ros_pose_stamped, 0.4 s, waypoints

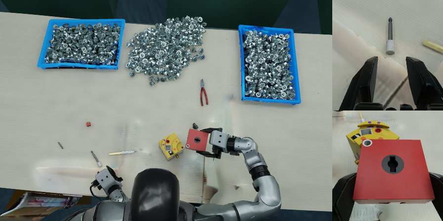R 268 -130 128, 14 86 -49, 99 -15 1, 72. L 146 234 27, 66 55 -51, 64 -77 0, 33. Camera 42 -8 1158, 31 1 -95, 7 -100 1
right_pose: {position: {x: 0.2679, y: -0.1296, z: 0.1276}, orientation: {x: -0.654, y: -0.563, z: -0.386, w: 0.327}}
right_gripper: {position: 0.0722}
left_pose: {position: {x: 0.1459, y: 0.2336, z: 0.0266}, orientation: {x: -0.819, y: -0.295, z: -0.464, w: 0.166}}
left_gripper: {position: 0.0334}

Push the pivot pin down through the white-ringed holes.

right_pose: {position: {x: 0.2679, y: -0.1297, z: 0.1275}, orientation: {x: -0.654, y: -0.563, z: -0.385, w: 0.326}}
right_gripper: {position: 0.0311}
left_pose: {position: {x: 0.1671, y: 0.2536, z: 0.0102}, orientation: {x: -0.821, y: -0.297, z: -0.456, w: 0.171}}
left_gripper: {position: 0.0344}
